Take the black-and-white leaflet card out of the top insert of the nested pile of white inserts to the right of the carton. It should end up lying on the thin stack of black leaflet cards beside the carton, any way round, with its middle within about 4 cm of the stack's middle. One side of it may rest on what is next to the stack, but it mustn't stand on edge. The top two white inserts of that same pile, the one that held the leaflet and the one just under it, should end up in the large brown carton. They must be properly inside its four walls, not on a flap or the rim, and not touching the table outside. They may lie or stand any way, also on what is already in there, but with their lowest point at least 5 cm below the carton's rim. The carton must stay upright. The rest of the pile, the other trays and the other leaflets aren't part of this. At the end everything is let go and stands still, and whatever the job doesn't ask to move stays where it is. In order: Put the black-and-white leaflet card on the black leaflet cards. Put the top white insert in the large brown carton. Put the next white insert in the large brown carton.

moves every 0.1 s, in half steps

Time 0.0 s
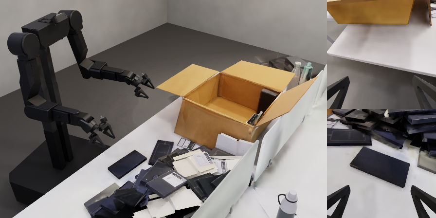C534 R428781587575555462462488408099e317755624 L480780711581554476463515408099e373754761

R494494496502498504500 L495492513
R487486490504494509500 L488484529
R475462476502490514500 L475464556
R464444459499486520500 L470448584
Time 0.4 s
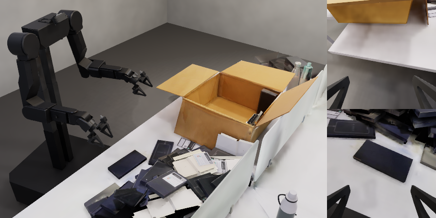C534 R424780587570564470470488405099e315753619 L475776716579555475461514409099e370754766

R458428450502484521500 L478422593
R455424447501484523500 L489406589498498496500
R460414445500482522500 L505390576493498494500
R464412448500480522500 L515386574493498494500
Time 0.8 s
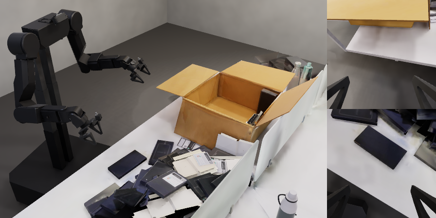C534 R413769581558580485488490401099e310746605 L472760731578556473461510408099e367750778

R460418445498482522500 L519386568494498496500
R459422448501482523500 L525382567496498495500
R457426448502482525500 L530374563493498494500
R458424446502484525500e487408399 L531372565493496492500
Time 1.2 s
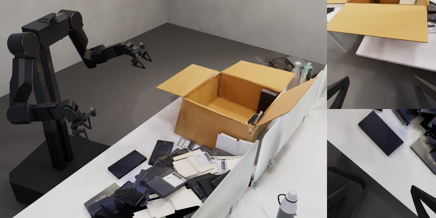C534 R404755574544590498505495400099e309735589 L475740742577556470461505408099e373744787

R460432449501486523500e482394397 L528380562493498494500
R453446448497482529500 L524388559494498496500
R464460465504486524500 L522404554496496495500
R468470464498490522500e487384432 L518418544496498495500
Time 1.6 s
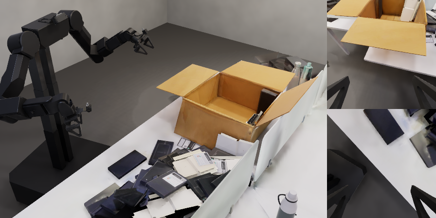C534 R396744568530595505518500402099e305714572 L478721752577555467460501408099e380738793

R475478471498494516500e492412454 L513444531
R480484473497496514500 L514454529
R493494488500498506500 L509474516
R499500492e501486493 L507486512e503488514
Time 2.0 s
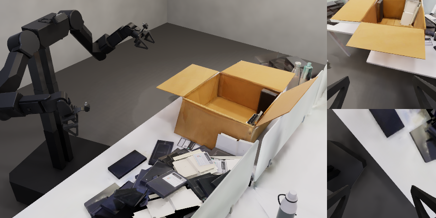C534 R394741565523597505521500402099e304704566 L480714755578553467460501408099e383734796

R498502494e500488494 L506494508e501490513
R496498491 L504496509
R499494492 L502502504
R499496492 L502504504
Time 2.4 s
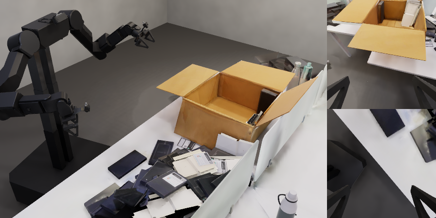C534 R393742565523597505522500402099e304703566 L480713756579553468461502408099e383733797

R499496492 L502502504
R499496492 L502504504
R499496492 L502504504
R499496492 L502502504
R499496492 L502504504
R498498494 L502502504
L502502504
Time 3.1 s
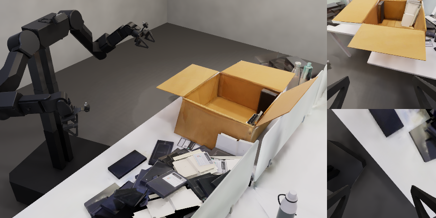C534 R393741564523597505521500402099e304702566 L480713756578553468461502408099e384733797

L500504504
L502502504 B504502500
L502504504 B509503500
L502502504 B514505500
L502502504 B517507500
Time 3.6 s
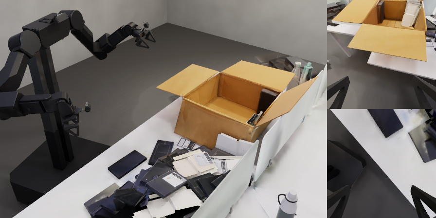C534 R395741564523597505521500402099e306702565 L482713755578553468461502408099e385733797

L502502504 B518508500
L502502504 B518508500
L502502504 B518508500
L502502504 B518508500
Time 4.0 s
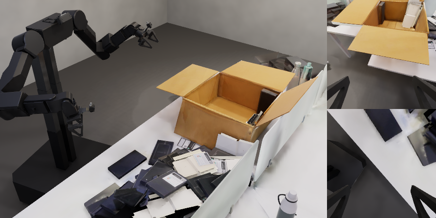C534 R400741564523597505521500402099e311702565 L487713755578553468461501408099e390733797

L502502504 B519508500
L502502504 B519508500
B519508500
B519508500
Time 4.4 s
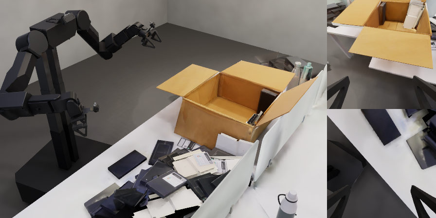C534 R405741564523597505521500402099e316702565 L492713756578553468461501408099e395733797

B518508500
B518508500
B518508500
B518508500
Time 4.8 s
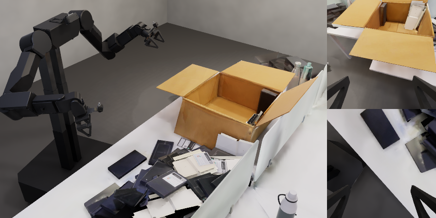C534 R410741564523597505521500402099e321702565 L497713756578553468461501408099e400733797

B519508500
B519509500
B519509500
B519509500
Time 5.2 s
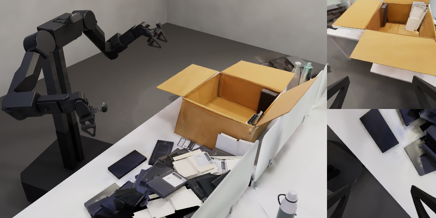C534 R415741564523597505521500402099e326702565 L502713756578553468461501408099e405733797

B518508500
B518508500
B518508500
B518508500
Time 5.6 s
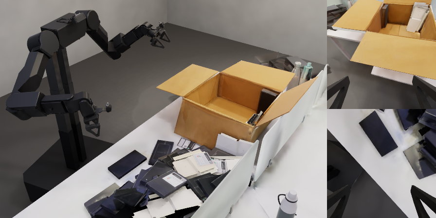C534 R419741564523597505521500402099e330702565 L506713756578553468461501408099e410733797

B519508500
B519508500
B519508500
B518508500
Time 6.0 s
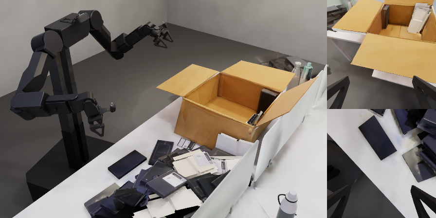C534 R424741564523597505521500402099e335702565 L511713756578553468461501408099e415733797

B518508500
B518508500
B518508500
B519508500
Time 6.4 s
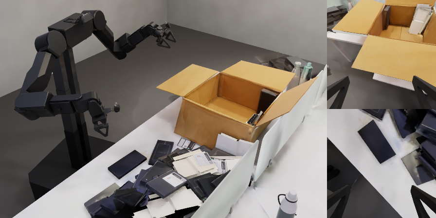C534 R429741564523597505521500402099e340702565 L516713756578553468461501408099e419733797

B519508500
B519508500
B519508500
B518509500
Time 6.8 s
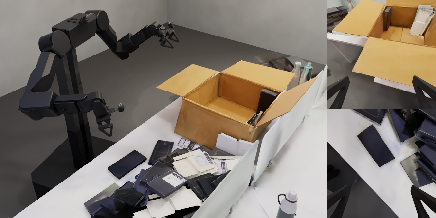C534 R434741564523597505521500402099e345702565 L521713755578553468461501408099e424733797

B518509500
B518509500
B518508500
B518508500
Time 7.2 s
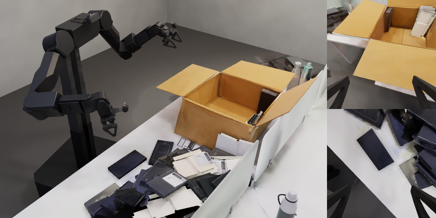C534 R439741564523597505521500402099e350702565 L526713756578553468461501408099e429733797

B519508500
B519508500
B519508500
B519508500
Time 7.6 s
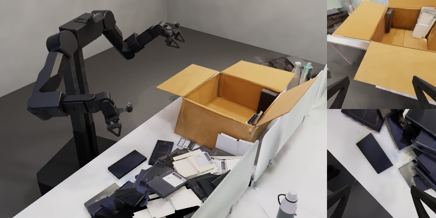C534 R444741564523597505521500402099e355702565 L531713755578553468461501408099e434733797

B518508500
B518508500
B518508500
B518508500
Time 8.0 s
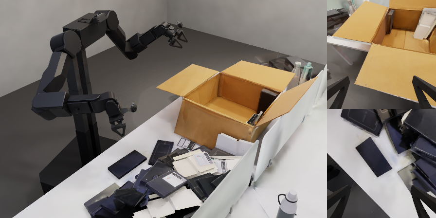C534 R449741564523597505521500402099e360702565 L536713755578553468461501408099e439733797

B518508500
B519508500
B519508500
B519508500
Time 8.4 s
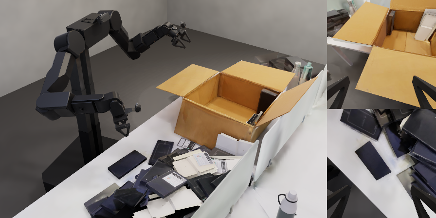C534 R454741564523597505521500402099e365702565 L541713755578553468461501408099e444733797

B519508500
B518508500
B518508500
B518509500
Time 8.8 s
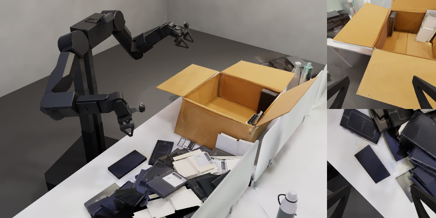C534 R459741563523597505521500402099e370702565 L546713755578553468461501408099e449733797

B518509500
B518509500
B519508500
B519508500
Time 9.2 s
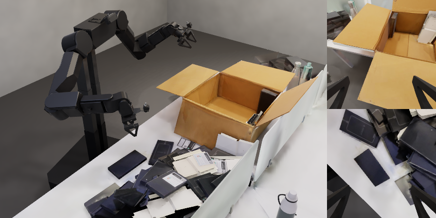C534 R463741564523597505521500402099e374702565 L550713755578553468461501408099e454733797

B519508500
B519508500
B518508500
B518508500
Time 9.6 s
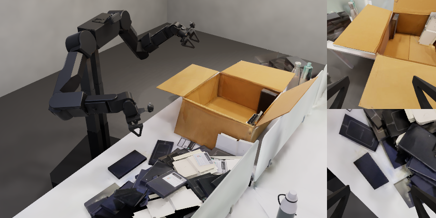C534 R468741564523597505521500402099e379702565 L555713755578553468461501408099e459733797

B518508500
B518508500
B518508500
B519508500
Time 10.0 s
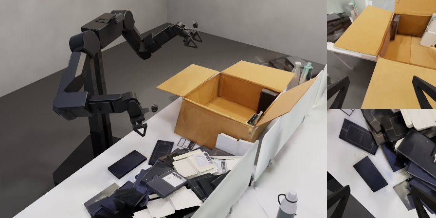C534 R473741563523597505521500402099e384702565 L560713755578553468461501408099e463733797

B519508500
B519508500
B519508500
B518508500
